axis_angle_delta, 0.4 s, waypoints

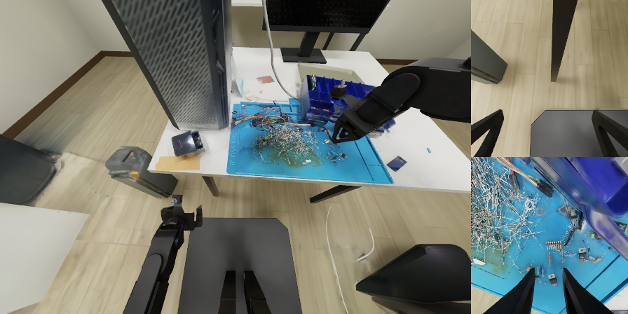R 461 -275 47, 6 3 -100, 48 -88 0, 31. L 309 222 -233, 65 0 -76, -1 -100 0, 99. Base. Camera 220 27 349, 50 0 -87, 0 -100 0

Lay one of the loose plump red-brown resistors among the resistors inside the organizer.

right position: 0.1 0.0 -0.3; rotation: -0.31 -0.84 0.45 0.7; gripper: 1.6
left position: 0.0 0.0 0.0; rotation: -0.21 -0.54 -0.81 0.2
base: 0.0 0.0 0.0
